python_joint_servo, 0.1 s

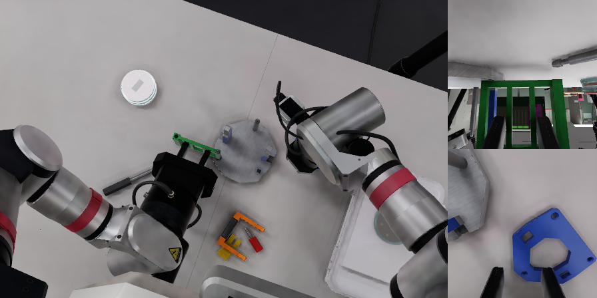R joints -65 -25 64 -59 126 -68 81, 370 -94 49, 0 0 -100, 85 -53 0, 38. L joints -51 33 -106 -93 -31 83 142, 288 121 69, 83 -2 -56, 3 100 -1, 31. Camera 165 19 1067, 15 5 -99, 33 -94 0
right.servo_j([-1.126, -0.433, 1.117, -1.025, 2.198, -1.180, 1.409])
right.gripper.move(0.038)
left.servo_j([-0.885, 0.580, -1.858, -1.626, -0.538, 1.451, 2.481])
left.gripper.move(0.031)

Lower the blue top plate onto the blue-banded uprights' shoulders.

right.servo_j([-1.124, -0.424, 1.121, -1.007, 2.199, -1.170, 1.402])
right.gripper.move(0.039)
left.gripper.move(0.000)
